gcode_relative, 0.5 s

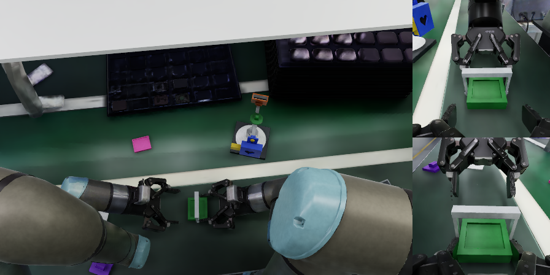R 320 -17 17, 8 81 -59, 100 -9 1, 67. L 325 60 44, -6 -79 -61, -100 8 -1, 86. Camera 72 2 1024, 43 -5 -90, -11 -99 0

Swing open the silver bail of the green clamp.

T1 G91 G1 X0.0 Y0.0 Z0.0 A0.0 B0.0 C0.0 S58.1
T2 G91 G1 X1.3 Y-31.1 Z37.7 A13.5 B-0.2 C-0.5 S85.8
